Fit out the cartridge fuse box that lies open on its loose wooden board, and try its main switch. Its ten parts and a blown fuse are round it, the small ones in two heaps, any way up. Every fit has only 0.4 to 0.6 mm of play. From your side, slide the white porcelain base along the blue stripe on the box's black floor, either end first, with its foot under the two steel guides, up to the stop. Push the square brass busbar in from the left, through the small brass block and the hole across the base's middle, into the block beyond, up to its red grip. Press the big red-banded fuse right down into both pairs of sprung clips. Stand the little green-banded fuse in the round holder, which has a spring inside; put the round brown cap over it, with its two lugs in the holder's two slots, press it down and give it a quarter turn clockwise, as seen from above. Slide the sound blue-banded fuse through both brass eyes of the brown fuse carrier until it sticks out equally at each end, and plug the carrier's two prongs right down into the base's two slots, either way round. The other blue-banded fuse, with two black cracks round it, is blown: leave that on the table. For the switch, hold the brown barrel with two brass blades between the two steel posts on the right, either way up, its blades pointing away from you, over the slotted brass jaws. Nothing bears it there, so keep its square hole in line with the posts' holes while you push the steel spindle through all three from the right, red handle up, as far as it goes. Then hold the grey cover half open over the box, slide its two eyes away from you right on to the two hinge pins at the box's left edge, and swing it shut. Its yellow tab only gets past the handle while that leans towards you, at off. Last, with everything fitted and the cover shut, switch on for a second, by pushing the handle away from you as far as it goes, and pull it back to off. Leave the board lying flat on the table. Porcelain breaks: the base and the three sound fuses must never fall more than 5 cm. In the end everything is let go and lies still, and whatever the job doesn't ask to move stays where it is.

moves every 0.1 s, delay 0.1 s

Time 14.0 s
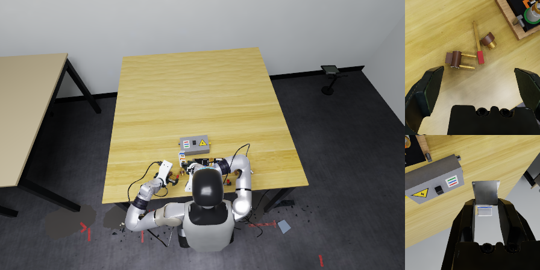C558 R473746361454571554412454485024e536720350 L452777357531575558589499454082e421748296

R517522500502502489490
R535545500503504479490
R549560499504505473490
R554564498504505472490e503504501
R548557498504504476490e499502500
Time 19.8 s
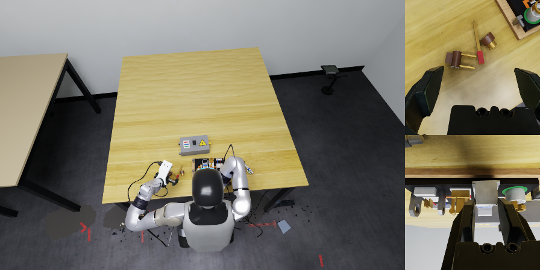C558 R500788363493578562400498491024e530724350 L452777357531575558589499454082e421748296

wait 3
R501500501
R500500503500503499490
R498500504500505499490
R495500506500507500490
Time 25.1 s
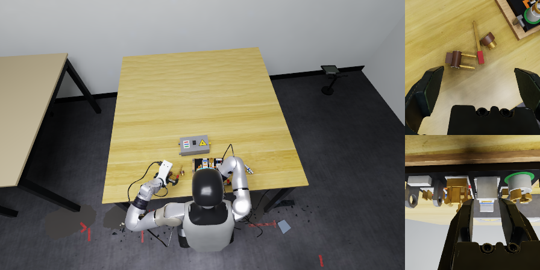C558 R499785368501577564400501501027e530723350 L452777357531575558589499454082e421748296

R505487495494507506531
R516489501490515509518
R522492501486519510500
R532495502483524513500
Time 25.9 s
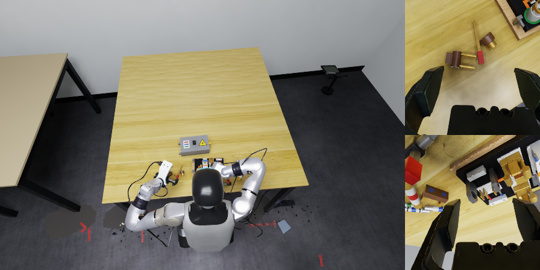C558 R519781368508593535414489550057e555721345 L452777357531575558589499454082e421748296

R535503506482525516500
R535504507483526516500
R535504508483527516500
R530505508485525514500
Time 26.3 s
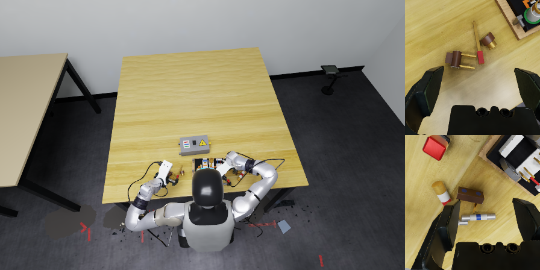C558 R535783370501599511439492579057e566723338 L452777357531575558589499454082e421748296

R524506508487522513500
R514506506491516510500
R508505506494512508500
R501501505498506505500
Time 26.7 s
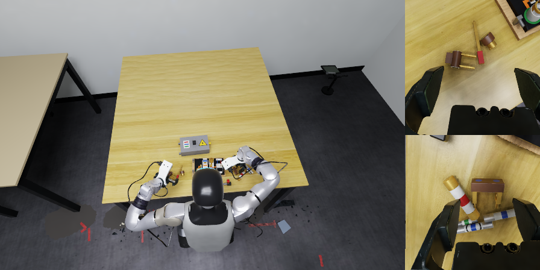C558 R543787371490599496461500592057e568726336 L452777357531575558589499454082e421748296

R498499504500503503500
R497497503
R497497503
R497497503
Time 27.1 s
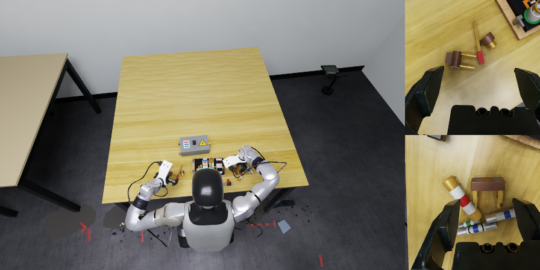C558 R544787372488599494465501594057e568727337 L452777357531575558589499454082e421748296

R497497503
R498498502
R498499501
hold
hold
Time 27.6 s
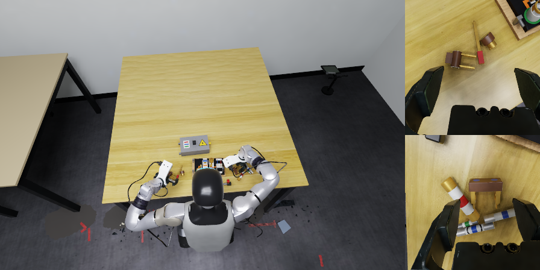C558 R543787372487599495465500594057e568727337 L452777357531575558589499454082e421748296

hold
R498508499500500502500
R496515499
R495517499499500503500
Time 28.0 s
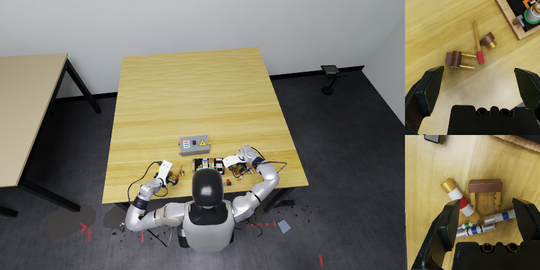C558 R543788372486599495465500594057e568727337 L452777357531575558589499454082e421748296

R498514501
R500512500
R500511500
R501509499
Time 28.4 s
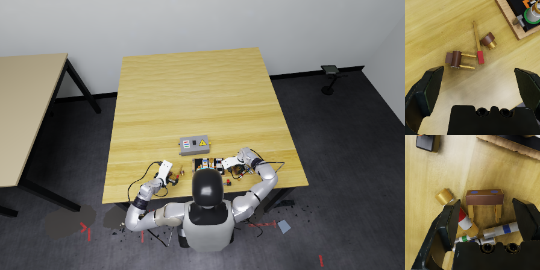C558 R541793372483598494465500594057e567730338 L452777357531575558589499454082e421748296

R501509500
R501509499
R502508499
R503506499
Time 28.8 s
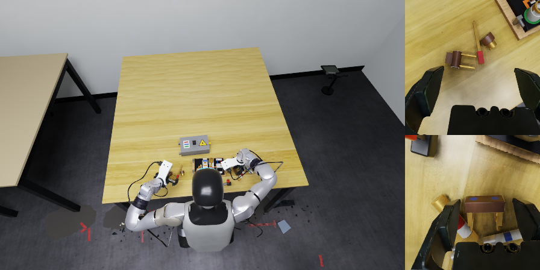C558 R540795371482598494466500594057e567731338 L452777357531575558589499454082e421748296

R503505500
R503504500
R503503500
R503503499
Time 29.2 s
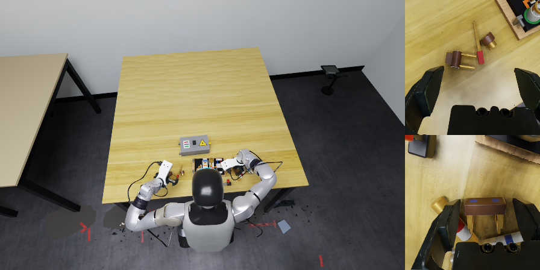C558 R540796371482598494466500594057e567732338 L452777357531575558589499454082e421748296

R503503499
R502502500500499499474
R502501500500499499474
R501500500500500499485
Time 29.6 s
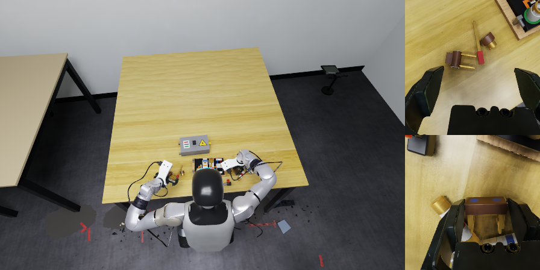C558 R541797371483598494465500594045e567732338 L452777357531575558589499454082e421748296

R501500500500500499489
R501500499500500500489
R500500500500500500489
hold
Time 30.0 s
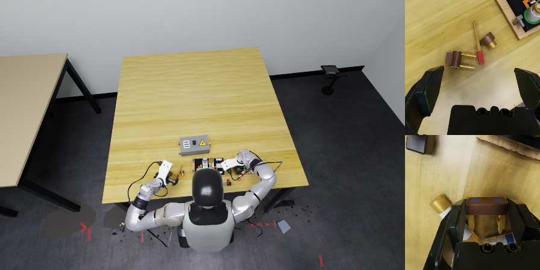C558 R541797371483598494465500594044e567732338 L452777357531575558589499454082e421748296

hold
hold
hold
hold
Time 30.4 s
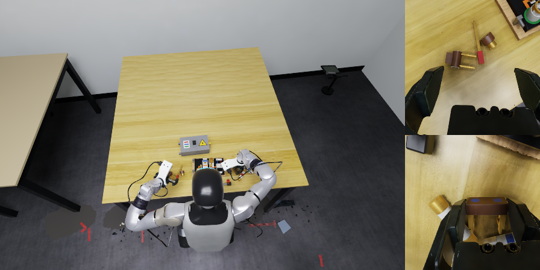C558 R541797371483598494465500594044e567732338 L452777357531575558589499454082e421748296

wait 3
R500492500 L503499502502504502460
R500483500 L507498503505508504460
R499476500 L512496506510515508462
R498474501 L517494507514520511480
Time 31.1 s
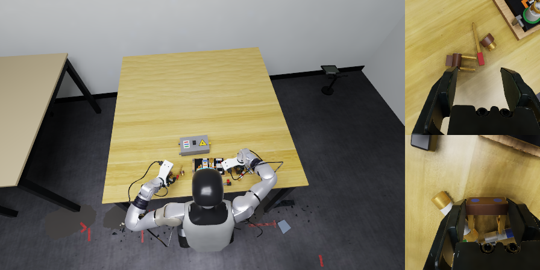C558 R542794371485599494465500594044e567730338 L453777358532574558586502450044e421747296

R491475502501501507490 L520493508516524514492
R486476503503501511490 L523493509517526515500
R473471506506502519490 L524493509518527515500
R460465510508502525490 L525493509518528514500
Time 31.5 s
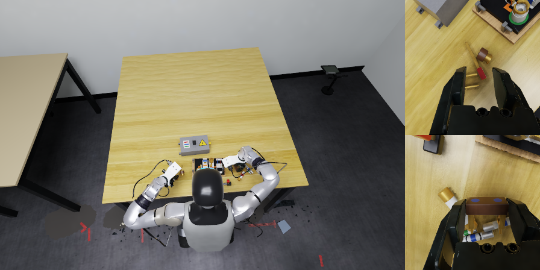C558 R540787372479598496467497594044e569728336 L459775361537570561567526430030e420743298

R448462513510502531490 L525493508518528514500e498481511
R443461515511503534490 L525493508518528514500e499481514
R441463515512503535490 L524495507517527514500
R442465515511503535490 L524495507517527514500
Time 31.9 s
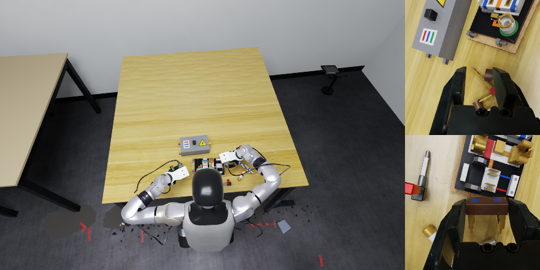C558 R524777376448585506475478594044e570727335 L467771365546563562534552422030e419738303

R448471512510502532490 L523497506516527515500
R456476511510503528490 L522499505516527515500
R471485509508503522490 L521501504516527516500
R480491506506501517490 L521500505516527516500
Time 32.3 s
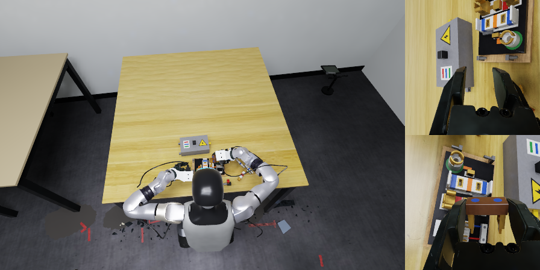C558 R508771379424563516489462592044e569732336 L475768368555559559499571430030e420738309

R490492505504501511490 L521499506516527516500
R495491505503501506490 L521499506516527516500
R497491503502500503490 L520499506516526516500
R498492502502500503490 L520498506517526516500
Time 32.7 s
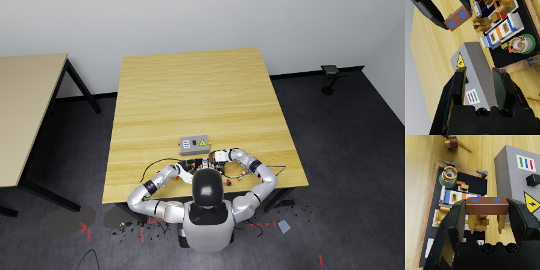C558 R505771379418555518493459591044e568735337 L483767372563558551465580451030e422741317

R498492502502500503490 L520499506517526516500
R498492502502500503490 L519498507517527517500
R499495502 L519498507517527517500
R500497501 L519498507517527516500
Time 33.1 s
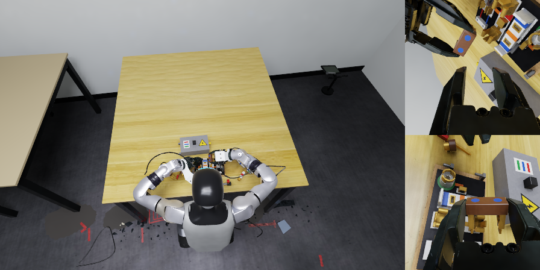C558 R504770380417553519493458590044e568735337 L491764375567561543439578484030e427742326

R500498501 L516499506514523514500
L514499506513520513500
L511499504510515510500
L509498503507512507500
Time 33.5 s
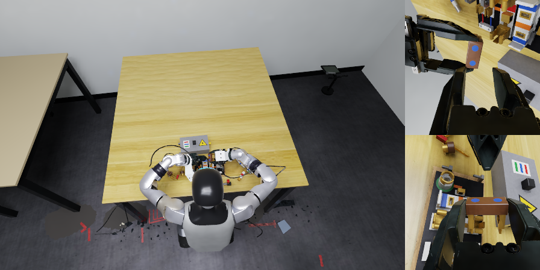C558 R504769380417552519494457590044e568735337 L496764377567566535427567515030e433741334

L505497502504507503500
L503497501502503501500
L503496500
L503495500
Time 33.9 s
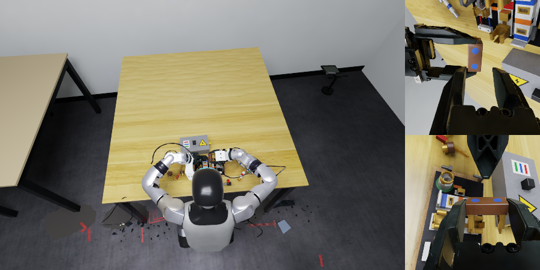C558 R504769380417552519494457590044e568735337 L497764378566568532425562523030e435740336

L503495501
L503495501
L502496500
L502497500
L502498500
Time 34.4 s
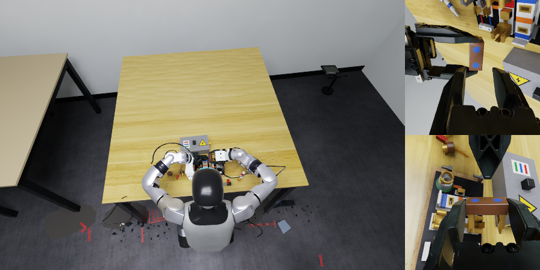C558 R504769380417552519494457590044e568735337 L498764378566567533425562524030e435740337

L501498500
hold
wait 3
L506506503500500498500
L511511505500500497500
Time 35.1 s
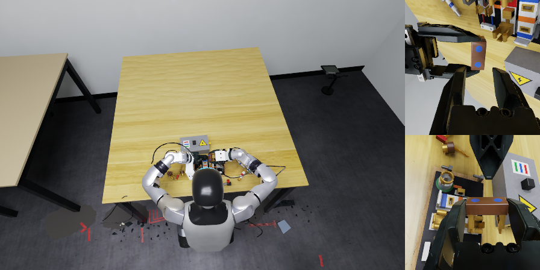C558 R504769380417552519494457590044e568735337 L498763378567567533426562524030e435739337

L512514507500500497500
L507511506
L505509505
L505509504
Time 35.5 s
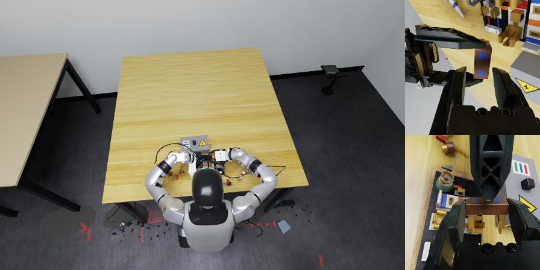C558 R504769380417552519494457590044e568735337 L502766380569564532428565524030e438742338

L506509503
L505508503
L504507503
L504507503
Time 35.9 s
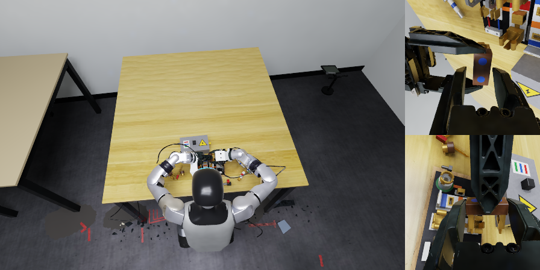C558 R504769380417552519494457590044e568735337 L504769381569564532428565524030e440744339

L504506503
L503505502
L502503502
L502502501
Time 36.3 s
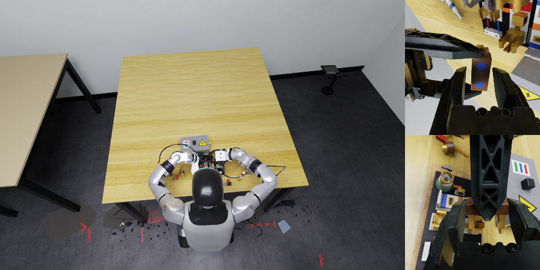C558 R504769380417552519494457590044e568735337 L505770382569565532428565524030e441744340

L501502501
hold
hold
L501501499501500500478
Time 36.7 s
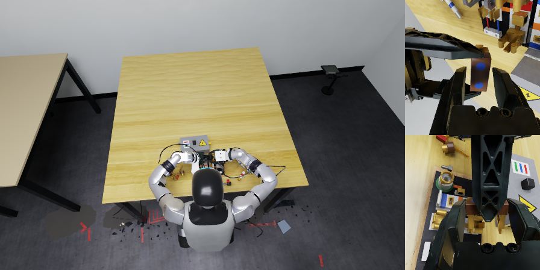C558 R504769380417552519494457590044e568735337 L505770382569565532428565523030e441744340

L501500499500500500478
L501500499500500500489
L500501499500500500490
L500501499500500500490
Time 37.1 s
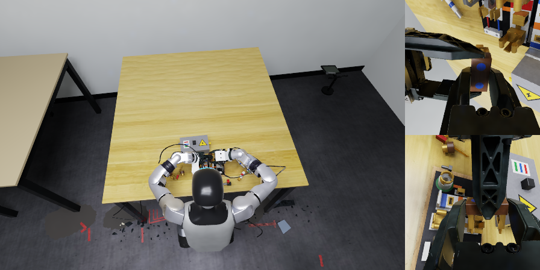C558 R504769380417552519494457590044e568735337 L506770382569565533428565524019e441744340

L500500499500500500490
hold
hold
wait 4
R500500500500500500515
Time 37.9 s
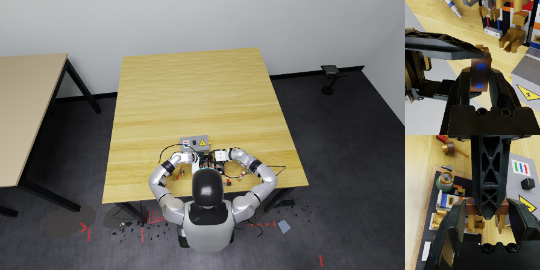C558 R504769380417552519494457590044e568735337 L506770382569565533428565524019e441745340

R500500500500500500515 L500500500
R505497498500500500510
R510494497 L500499502
R514490495 L500499502
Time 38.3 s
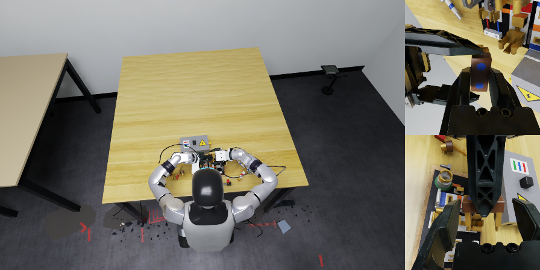C558 R505769380417552520495457590057e568734336 L506771382569565532428565524019e441745340

R514489493 L500499502
R516496494497503501470
R515505496495507502470
R523515499491515503482
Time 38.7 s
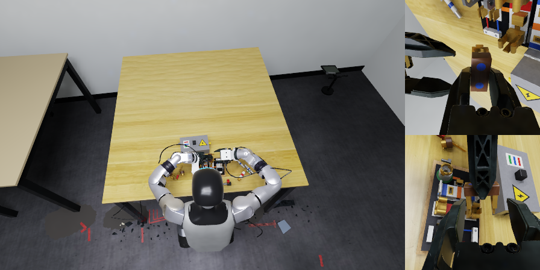C558 R511766380418552522498458591037e572732332 L505771382569565533428565524019e441745340

R529521501489520503500
R537526501487525504500
R539528501486527504500
R540529501485528505500
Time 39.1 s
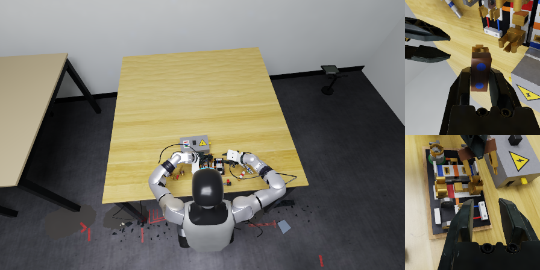C558 R521772381422552535519467593027e575732327 L506770382569565533428565524019e441744340

R541529502485529505500
R542530502485529505500
R544531502485530504500
R542528502486527504500
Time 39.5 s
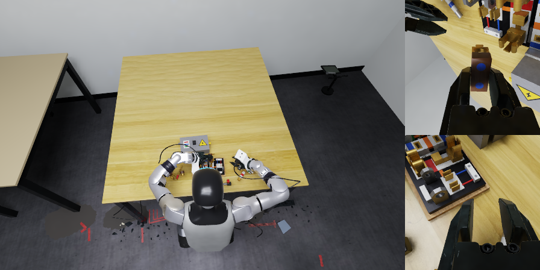C558 R536782382436556553556487582027e578732322 L506770382569565533428565524019e441744340

R538525500488524503500
R529520500491518502500
R522516498492513501500
R514511498495507500500
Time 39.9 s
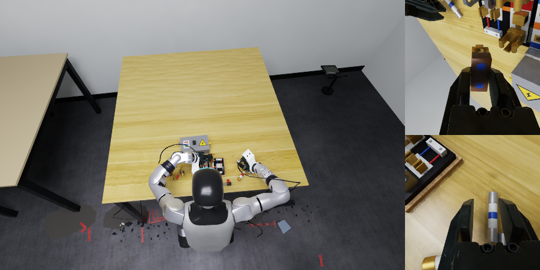C558 R547789383449561561576498565027e579733320 L506770382569565533428565524019e441744340

R507508496497503500500
R504507496
R502506496
R502505496
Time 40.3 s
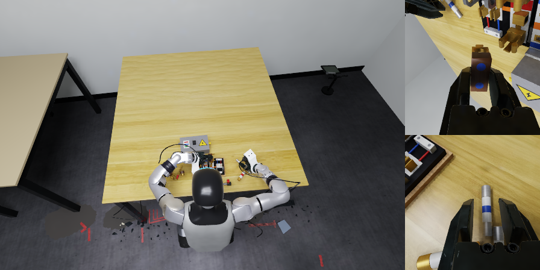C558 R549790384452562562578500562027e579733320 L506770382569565533428565524019e441744340

R502505496
R501504497
R501502498
R501501499
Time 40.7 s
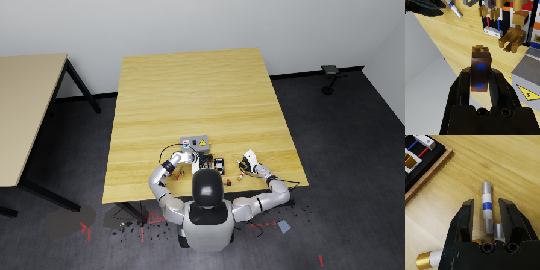C558 R550791383452563561579500562027e579734321 L506770382569565533428565524019e441744340

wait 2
R498507505
R496512509
R496513511499500499500
R497510510
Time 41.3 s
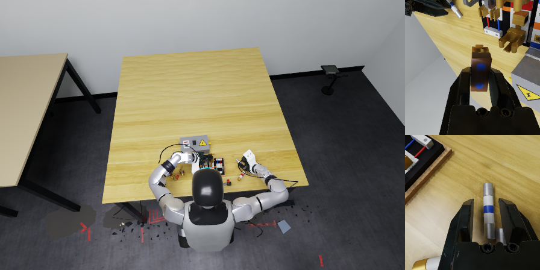C558 R548794384451563561579501562027e578736322 L506770382569565533428565524019e441744340

R497507508
R497505507
R497504506
R497504507
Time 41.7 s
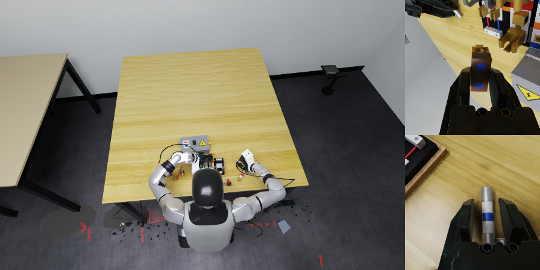C558 R547797387452564560579502561027e576739325 L506770382569565533428565524019e441744340

R496504507
R496502506
R498501504
R498501503
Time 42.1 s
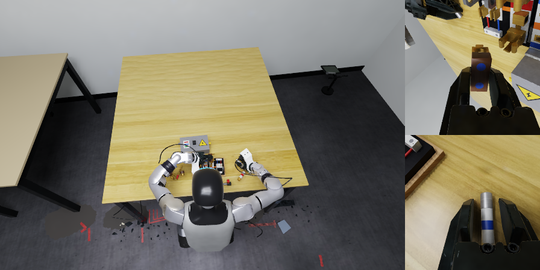C558 R546798389452563561579501561027e575741326 L506770382569565533428565524019e441744340

R498501502
hold
hold
hold
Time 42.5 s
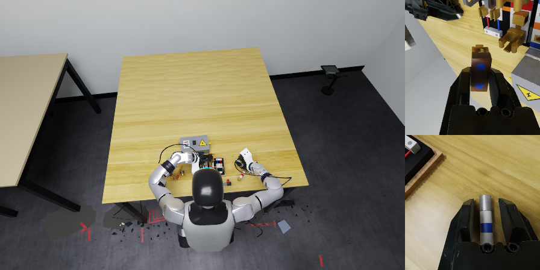C558 R546798389452563561579501561027e575741327 L506770382569565533428565524019e441744340

R499501500500499499473
R499501500500500500473
R499501499500500500487
R499501499499500500489
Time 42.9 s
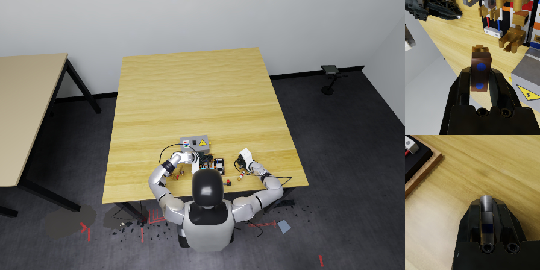C558 R546798390453563561579500561012e575741327 L506770382569565533428565524019e441744340

R499501499499499500489
R499501499499500500489
hold
hold
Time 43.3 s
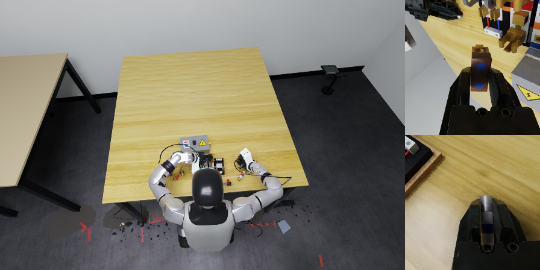C558 R546798390453563561579500561012e575741327 L506770382569565533428565524019e441744340

hold
hold
hold
hold
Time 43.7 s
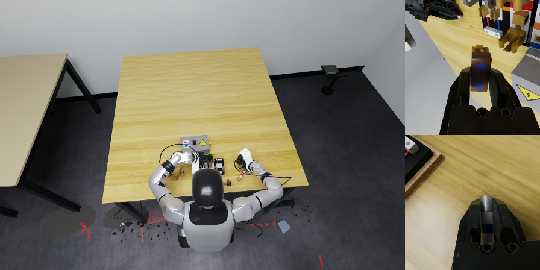C558 R546798390453563561579500561012e575741327 L506770382569565533428565524019e441744340

hold
hold
R500492500
R500483500
R499476501
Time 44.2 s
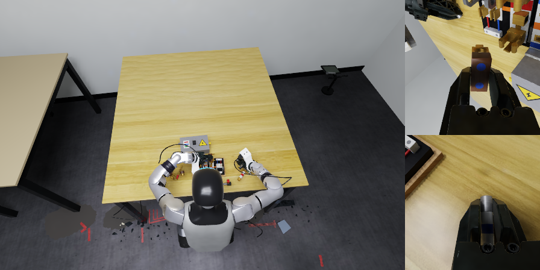C558 R546798389453565560579500561012e575740327 L506770382569565533428565524019e441744340

R498470505503500502490
R493470504504498502490
R487472502503496502490
R480485499503494502490
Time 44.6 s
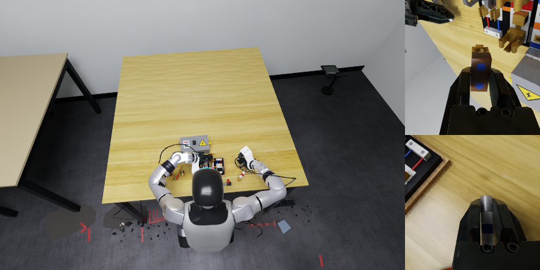C558 R545791388453566558578501563012e576735325 L506770382569565533428565524019e441744340

R479495499503494502490
R482500500504495501490
R486501500504495500490
R489501500504496500490
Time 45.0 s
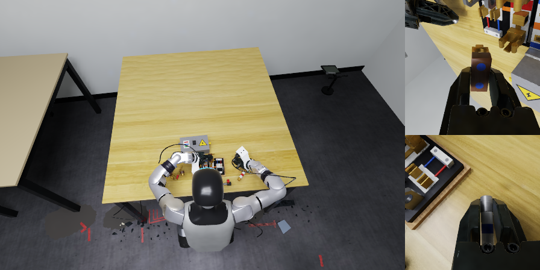C558 R539791386448566555574502568012e576735326 L506770382569565533428565524019e441744340

R492498502504497501490
R494499503503498501490
R496500503503499501490
R497502504503499500490
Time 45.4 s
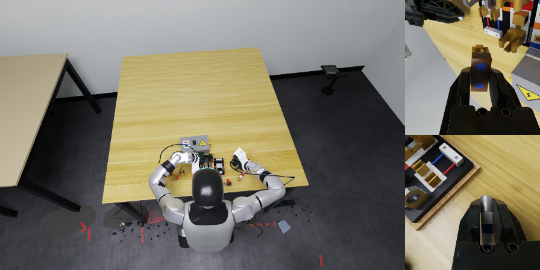C558 R536793384446566553571502570012e576736326 L506770382569565533428565524019e441744340

R499502505504499500490
R498502505504499501490
R500499505503500501490
R500496505503500500490
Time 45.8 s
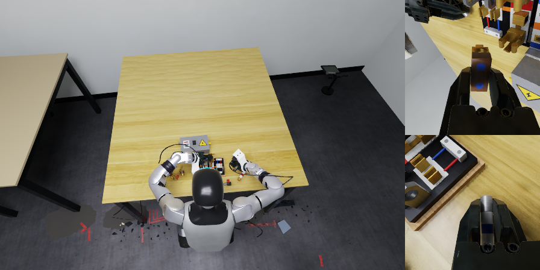C558 R535795384445565552570502571012e575738327 L506770382569565533428565524019e441744340

R500494505503500500490
R500494505503500500490
R500493506504500501490
R500493506504500501490
